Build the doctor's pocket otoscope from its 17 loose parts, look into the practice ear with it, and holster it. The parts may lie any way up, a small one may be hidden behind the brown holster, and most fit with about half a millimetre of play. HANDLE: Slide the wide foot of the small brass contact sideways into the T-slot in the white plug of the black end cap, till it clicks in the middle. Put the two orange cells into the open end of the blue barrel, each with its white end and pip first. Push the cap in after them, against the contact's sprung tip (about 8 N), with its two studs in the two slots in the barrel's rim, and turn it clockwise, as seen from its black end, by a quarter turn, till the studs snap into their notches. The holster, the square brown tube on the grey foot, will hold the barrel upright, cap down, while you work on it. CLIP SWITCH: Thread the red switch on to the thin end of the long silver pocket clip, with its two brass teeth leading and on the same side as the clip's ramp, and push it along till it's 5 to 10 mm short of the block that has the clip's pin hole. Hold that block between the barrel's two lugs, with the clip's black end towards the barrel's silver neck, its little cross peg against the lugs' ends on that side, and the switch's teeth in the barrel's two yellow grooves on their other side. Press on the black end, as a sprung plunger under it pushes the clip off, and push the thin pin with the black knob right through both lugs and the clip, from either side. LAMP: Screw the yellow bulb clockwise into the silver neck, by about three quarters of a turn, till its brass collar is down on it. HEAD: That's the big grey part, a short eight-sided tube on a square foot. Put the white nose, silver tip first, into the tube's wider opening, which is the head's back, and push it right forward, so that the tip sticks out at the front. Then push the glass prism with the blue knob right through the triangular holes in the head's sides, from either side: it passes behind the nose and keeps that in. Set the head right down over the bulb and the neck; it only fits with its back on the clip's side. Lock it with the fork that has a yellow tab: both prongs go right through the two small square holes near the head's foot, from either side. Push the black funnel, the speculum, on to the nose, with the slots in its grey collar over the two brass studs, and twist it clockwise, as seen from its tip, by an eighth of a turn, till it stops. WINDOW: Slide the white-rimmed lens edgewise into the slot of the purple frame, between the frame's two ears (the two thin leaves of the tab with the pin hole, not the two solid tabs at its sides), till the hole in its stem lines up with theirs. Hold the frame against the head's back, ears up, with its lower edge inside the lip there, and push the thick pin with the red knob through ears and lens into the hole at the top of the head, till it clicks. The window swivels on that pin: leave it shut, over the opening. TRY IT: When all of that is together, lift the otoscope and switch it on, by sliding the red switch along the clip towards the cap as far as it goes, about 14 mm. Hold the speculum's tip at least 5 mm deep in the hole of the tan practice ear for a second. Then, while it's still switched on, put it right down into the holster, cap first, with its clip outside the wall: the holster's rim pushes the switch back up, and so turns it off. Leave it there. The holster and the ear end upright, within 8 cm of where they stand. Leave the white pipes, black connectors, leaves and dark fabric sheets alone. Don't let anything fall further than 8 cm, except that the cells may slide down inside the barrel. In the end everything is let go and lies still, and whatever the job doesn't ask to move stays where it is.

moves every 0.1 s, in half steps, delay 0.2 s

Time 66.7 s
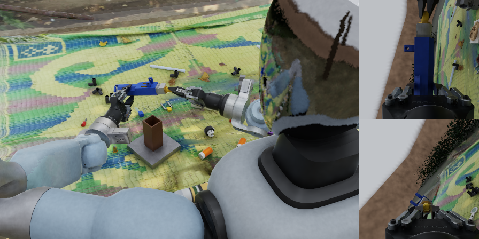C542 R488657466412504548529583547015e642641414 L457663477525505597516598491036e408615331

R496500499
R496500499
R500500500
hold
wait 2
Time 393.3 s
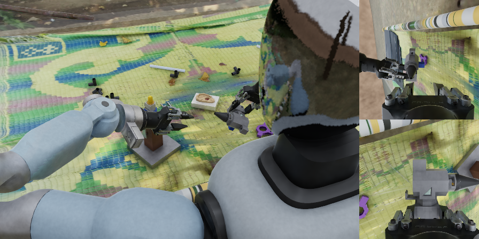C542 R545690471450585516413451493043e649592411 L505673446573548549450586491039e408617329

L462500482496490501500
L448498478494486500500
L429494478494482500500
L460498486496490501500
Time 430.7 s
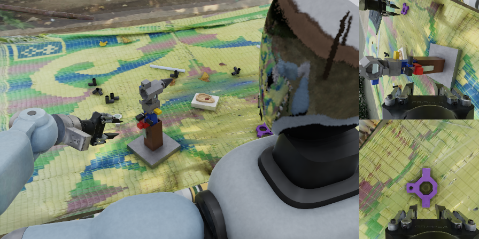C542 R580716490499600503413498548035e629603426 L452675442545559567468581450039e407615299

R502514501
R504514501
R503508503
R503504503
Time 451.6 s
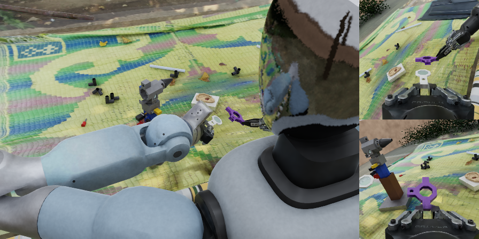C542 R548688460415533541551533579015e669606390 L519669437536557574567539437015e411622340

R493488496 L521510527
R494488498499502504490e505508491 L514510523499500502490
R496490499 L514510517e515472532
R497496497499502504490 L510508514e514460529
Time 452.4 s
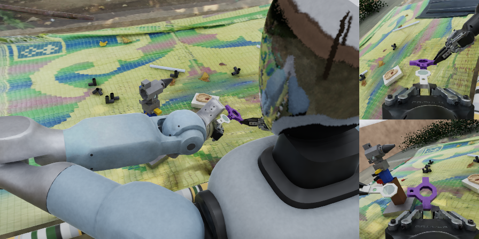C542 R546686459415530542551536578015e670607388 L525673444535559573566540436015e417614354

R498494501 L503502509
R498496501 L498500506
R499496502 L499500504
R499496502
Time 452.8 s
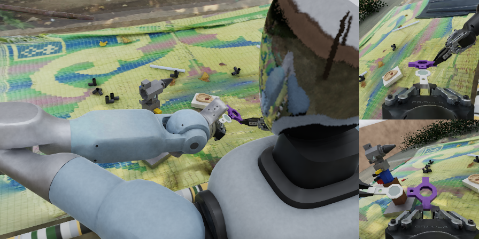C542 R546685458415530542551536578015e670607388 L527674445535559573565541436015e419609357

R499496502
R498496501
R499496502
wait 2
L503504503496498499490
L505508504495498496490
L503504505e506480508
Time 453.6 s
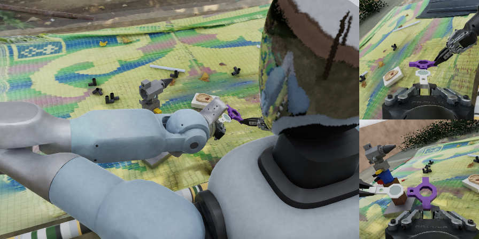C542 R546685458415530542552536578015e670607388 L526674446534559573566540436015e419609358

Le505478504
hold
hold
hold
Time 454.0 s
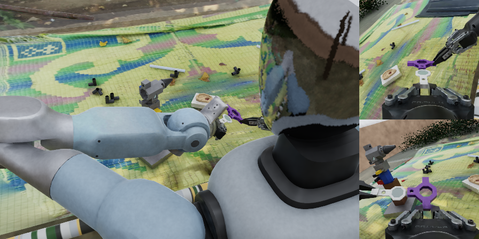C542 R546685458415530542551536578015e670607388 L527675446535560572567538436015e420606359

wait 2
L501498502
Le508470507
L501500502e512462510
L499500504
L499502504
L501500504
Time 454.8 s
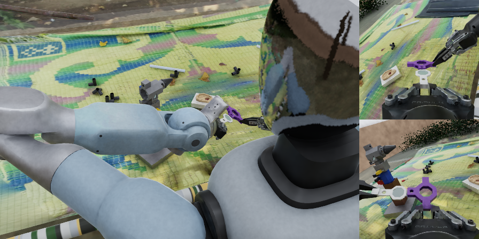C542 R546685458415530542551536578016e670607388 L527675446535560572567538436015e421602360

L501502502e510472507
L501502502e512468508
L499500504
L501502504
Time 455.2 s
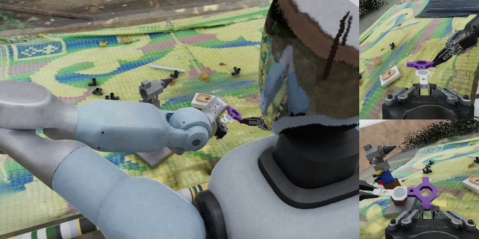C542 R546685458415530542551536578016e670607388 L528675447535560572567538436015e422600361

L503502505
L504504507
L505506510e513486512
L506506508e513484512
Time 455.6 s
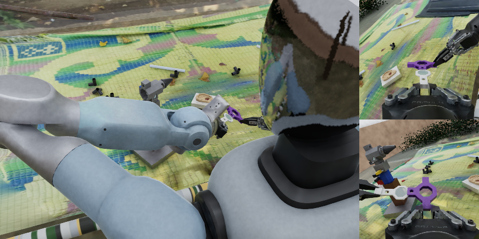C542 R546685458415530542551536578016e670607388 L528676448535560572567538436015e424598362

L503504509
L505504512
L505504510
L506506508
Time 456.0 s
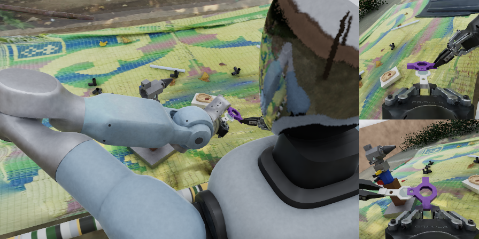C542 R546685458415530543551536578016e670607388 L529677450535560572567538436015e426596365

L508506509
L506506508
L506506508
L508506509e511494512
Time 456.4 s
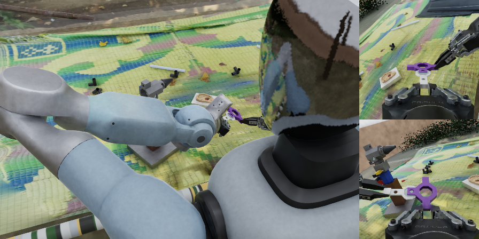C542 R546685458415530542551536578016e670607388 L530677452535560572567539436015e427596367

L506506508e512494510
L505504510
L505504512
L506506508
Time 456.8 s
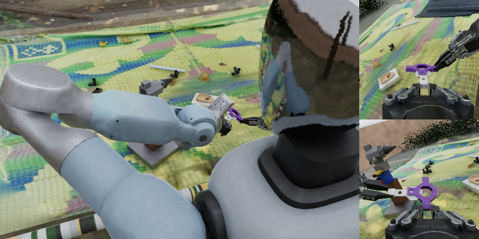C542 R546685458415530542551536578016e670607388 L532678454535560572567538436015e429596369

L506506508
L507506511
L506506508
L506506508
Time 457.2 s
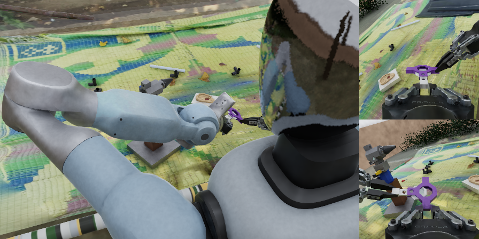C542 R546685458415530543551536578016e670607388 L533679456535560572567539436015e431596370

L508506509
L506506508
L506506508
L507506511
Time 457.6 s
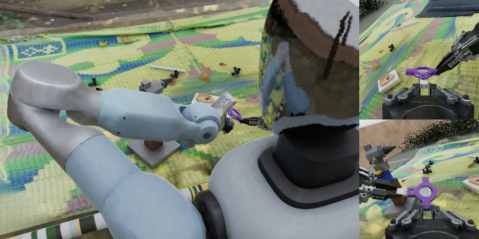C542 R546685458415530542551536578016e670607388 L534680457535560572567539436015e432597372

L506506508
L503504503
R497500497
R497498497
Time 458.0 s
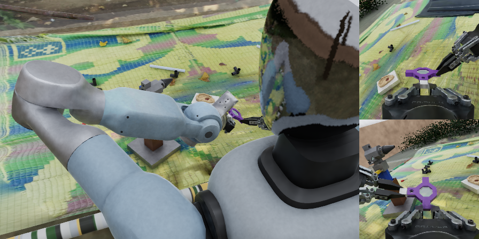C542 R546685459415530543552536578016e670607388 L535681459535560572567539436015e433597373

R497498497
R497498497
R497498497
R497498497
R497498497
R499498498
R501500498 L502500501
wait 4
L500500500500500500514
L500500500500500500509
L500500500500500500507
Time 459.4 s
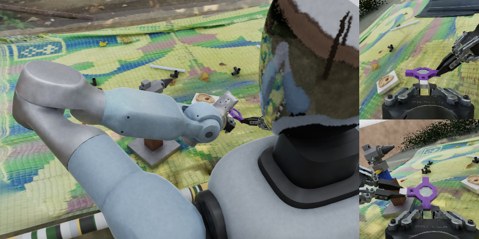C542 R547685459415530543552536578016e670607388 L535681459535560572567538436016e433597374

R503502505
R504502507
R505502506
R505502506
R503502505
R503502505
R505502506
R505502506
R505502506
R505502506
R505502506
R503502505
R503502505
hold
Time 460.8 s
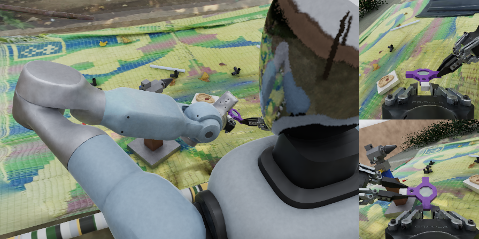C542 R546685458414530542551536578016e670607388 L535681459535560572567538436024e433597374

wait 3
L484488478
L467474456
L464470453
L454484461501498504500
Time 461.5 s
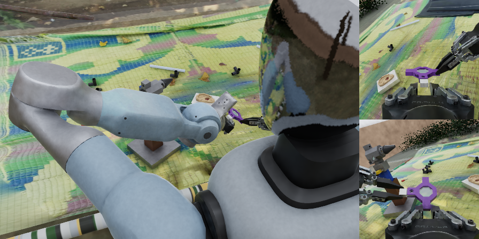C542 R546685459415530542551536578016e670607388 L533680456535560572567538436024e431597371

L439496467502496507500
L439500473502496507500
L439506475500496506500
L431508479500496506500
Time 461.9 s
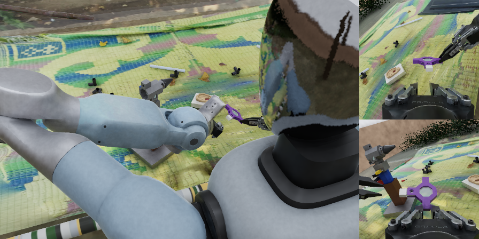C542 R546685459415530542551536578016e670607388 L523676449532560573567541438024e423594361

L434510482501496504500e466504441
L434510482503496505500e468506440
L431510479502496507500
L435510480500496506500
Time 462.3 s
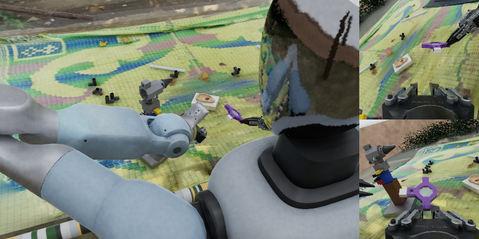C542 R546685459415530542551536578016e670607388 L510678445528560575566544440024e417594349

L436508483500496506500
L431510481500496506500
L434508482500496506500
L432508481500494506500
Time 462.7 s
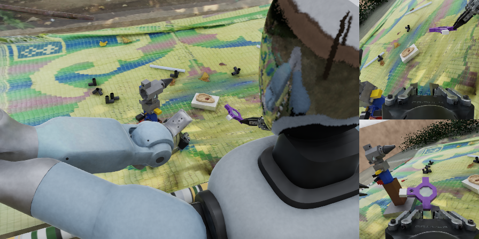C542 R546685459415530542551536578016e670607388 L497679441524561576565548441024e412594337

L434508482502496507500
L438510483503496505500
L461506490
L469504491499496502500
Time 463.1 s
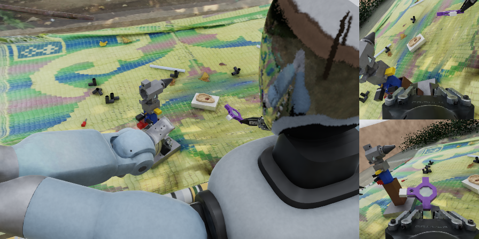C542 R546685459415530542551536578016e670607388 L484681437519561577564552444024e409596324

L469502493
L469504493
L472502496501498502500
L476500497
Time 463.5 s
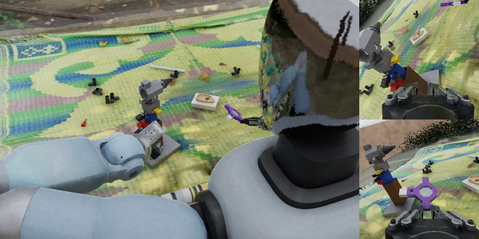C542 R546685459415530542551536578016e670607388 L477682435517561577564552444024e408597317

L480502496
L480502498499498502500
L480500498e500494492
L482500499
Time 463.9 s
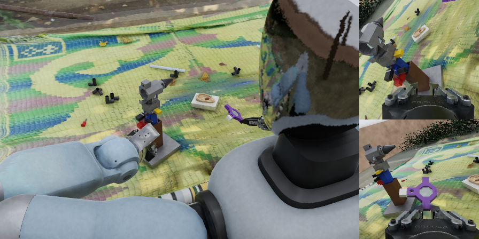C542 R546685459415530542551536578016e670607388 L474683434516561578564553445024e408598312

L484500499502498501500
L489500501
L495500503
hold
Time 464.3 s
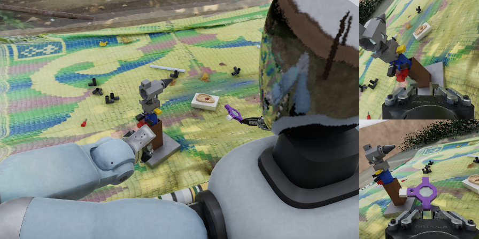C542 R546685459415530542551536578016e670607388 L471683433515561578564554445024e408598310

hold
hold
hold
hold
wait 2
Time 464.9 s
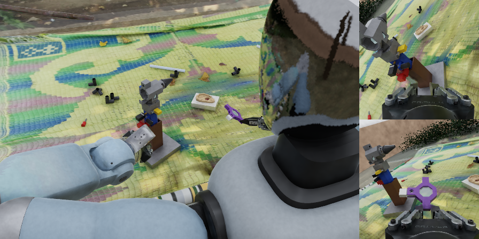C542 R546685459415530542551536578016e670607388 L470683434515561578564554446024e408598310

R494456498495500496490
R490412497489500495490
R464376495489500503490
R447386488486498504490
R431404473484494505490
R422414468483494507490
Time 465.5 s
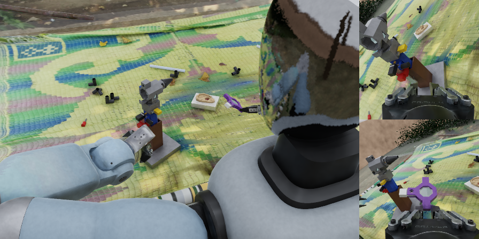C542 R543670458416537540553543573016e674610379 L470683434515561578564554446024e408598310

R417430458479494506490
R414436455479494508490
R423452458483494509490e475484547
R436464464483494507490e478496539
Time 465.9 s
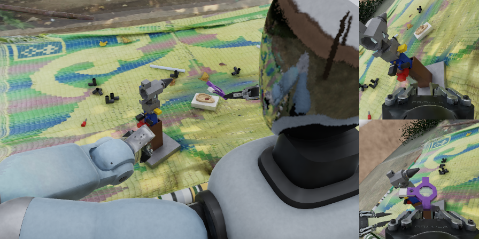C542 R528654452413538532549557566015e671605386 L470683434515561578564554446024e408598310

R440474463481494507490
R438474464483496509490
R440476465480496511490
R440480465481494509490
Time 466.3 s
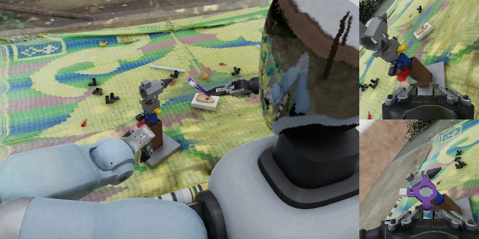C542 R514646445410536524543568559015e665601395 L470683434515561578564554446024e408598310

R438478470480496511490
R435478472477496514490e461502545
R447484475480496511490e469512539
R445486481478496512490
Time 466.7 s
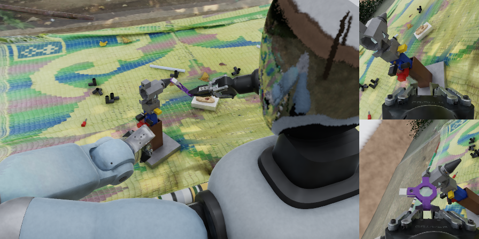C542 R501641439407532516536580549015e657597404 L470683434515561578564554446024e408598310

R436486483474496515490
R455494488482498511490
R459500496482498511490e472534529
R450500499476498516490e466550536
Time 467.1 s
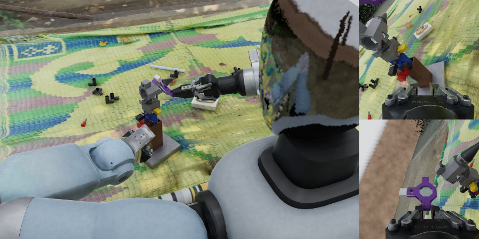C542 R490638435404525509527590535015e649599413 L470683434515561578564554446024e408598310

R447508503474498515490
R453512509477498514490
R457520518479500514490e462560528
R457530524479500514490e463578524
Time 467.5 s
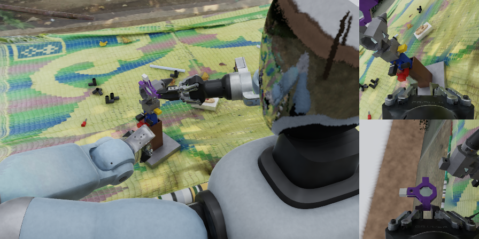C542 R480639435401517504517596520015e642606419 L470683434515561578564554446024e408598310

R466534529481500513490
R475530532484500510490
R482526530489502507490e482556503
R485522523493502504490e490562499
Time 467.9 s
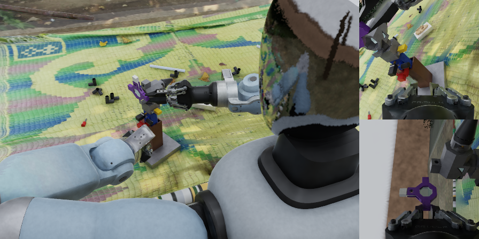C542 R473644438400508502508599508015e635617424 L470683434515561578564554446024e408598310

R495516517494500505490
R503508518
R505508518498500501490
R504506514e505538489
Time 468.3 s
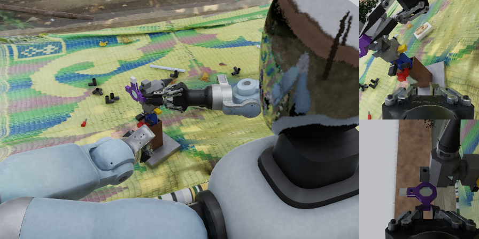C542 R470648443400504502504600502015e632627424 L470683434515561578564554446024e408598310

R502504513e506546487
R505506516497502503490
R504504514
R503504505
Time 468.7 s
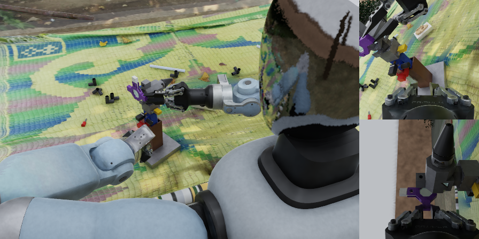C542 R471650446400504502504600500015e632632423 L470683434515561578564554446024e408598310

Re501514496
Re501514496
hold
hold
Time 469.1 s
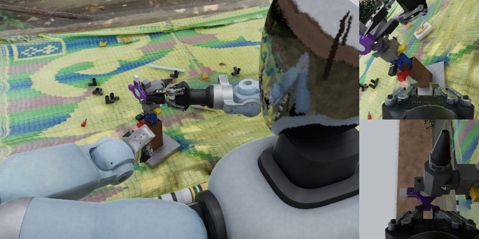C542 R471650448400503502503600500015e633634422 L470683434515561578564554446024e408598310

hold
R502502501
R505502504
R506504506
R508504509501502502490e506530487
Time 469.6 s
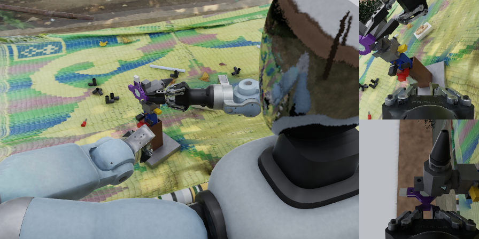C542 R471650448400503502503600500016e633635422 L470683434515561578564554446024e408598310

R508504507e507536485
R508506507
R508502509
R508504509501500502490
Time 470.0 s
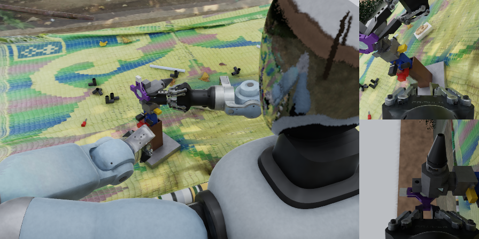C542 R473651449400502502502600500016e634639420 L470683434515561578564554446024e408598310

R506502506e503520490
R503502503e502518492
hold
hold
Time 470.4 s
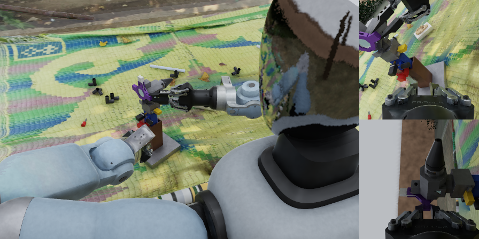C542 R474652450400501502501600501016e634641419 L470683434515561578564554446024e408598310

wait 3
R500500500498500501490
R500502500
Re500522492
R499502502e499526489
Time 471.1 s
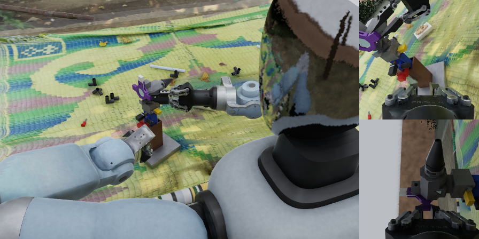C542 R474652450400501503501600500016e634642419 L470683434515561578564554446024e408598310

R501504502
R501504502
R501504502
R499504502
